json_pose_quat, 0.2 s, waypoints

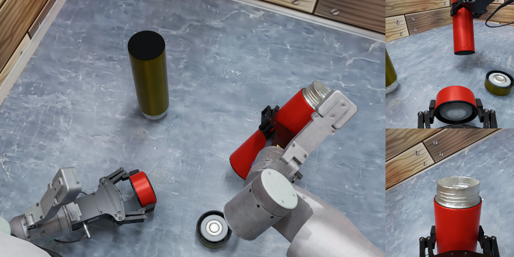R 507 -170 150, 83 -11 -55, -34 -88 -34, 66. L 347 61 60, 66 -71 -25, -73 -68 0, 66. Camera 85 -114 865, 46 13 -88, 28 -96 1
{"right": {"position": [0.507, -0.170, 0.150], "rotation": [0.068, -0.849, 0.236, -0.468], "gripper": 0.066}, "left": {"position": [0.347, 0.061, 0.060], "rotation": [0.244, 0.725, -0.315, 0.562], "gripper": 0.066}}

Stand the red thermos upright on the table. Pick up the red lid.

{"right": {"position": [0.495, -0.172, 0.156], "rotation": [0.064, -0.831, 0.178, -0.523], "gripper": 0.025}, "left": {"gripper": 0.024}}
